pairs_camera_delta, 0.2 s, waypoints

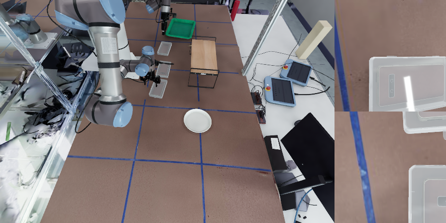R -126 -203 1302, -1 56 83, 97 20 -13, 88. L -32 -716 1551, -10 85 52, -19 50 -85, 49. Camera 991, 1 -56 -83

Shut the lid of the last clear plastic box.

R: position x=+0 y=+1 z=+0 | L: position x=+0 y=+0 z=+0 grip=-1
